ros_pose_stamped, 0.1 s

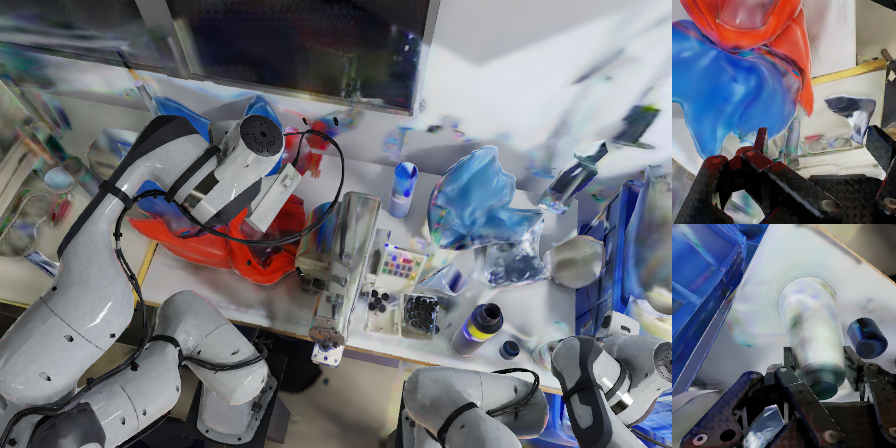R 209 -501 71, 26 17 -95, -53 85 1, 46. L 281 318 388, 12 45 -89, -96 27 0, 86. Camera -178 -31 1284, 44 9 -89, 21 -98 0
right_pose: {position: {x: 0.2086, y: -0.5007, z: 0.0715}, orientation: {x: -0.274, y: 0.949, z: 0.048, w: 0.148}}
right_gripper: {position: 0.0456}
left_pose: {position: {x: 0.2807, y: 0.3175, z: 0.3876}, orientation: {x: -0.588, y: 0.773, z: 0.144, w: 0.190}}
left_gripper: {position: 0.0856}

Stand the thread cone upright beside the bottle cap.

right_pose: {position: {x: 0.2097, y: -0.5038, z: 0.0668}, orientation: {x: -0.273, y: 0.949, z: 0.045, w: 0.149}}
right_gripper: {position: 0.0049}
left_pose: {position: {x: 0.2807, y: 0.3175, z: 0.3877}, orientation: {x: -0.588, y: 0.773, z: 0.144, w: 0.190}}
left_gripper: {position: 0.0859}
